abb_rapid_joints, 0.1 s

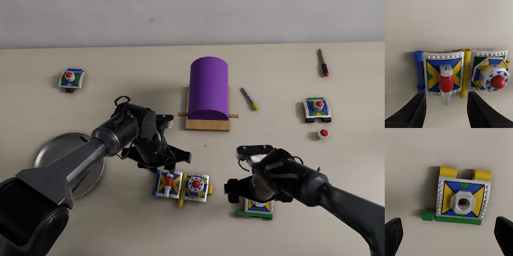R joints 34 91 -48 -1 51 41, 197 -133 88, 2 1 -100, 2 -100 -1, 93. L joints -31 106 -70 -15 62 -15, 262 94 101, -13 -15 -98, -13 -98 17, 41. Camera 10 -1 872, 43 3 -90, 1 -100 -3
T_ROB_R: MoveAbsJ [34.0,91.3,-47.9,-0.8,50.9,40.7], vmax, fine, tool0;
T_ROB_R: g_MoveTo 93.3;
T_ROB_L: MoveAbsJ [-30.7,105.5,-69.7,-14.7,62.5,-15.3], vmax, fine, tool0;
T_ROB_L: g_MoveTo 40.6;

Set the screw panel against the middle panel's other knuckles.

T_ROB_R: MoveAbsJ [30.8,92.6,-48.0,-0.8,50.6,40.5], vmax, fine, tool0;
T_ROB_R: g_MoveTo 94.2;
T_ROB_L: g_MoveTo 42.1;
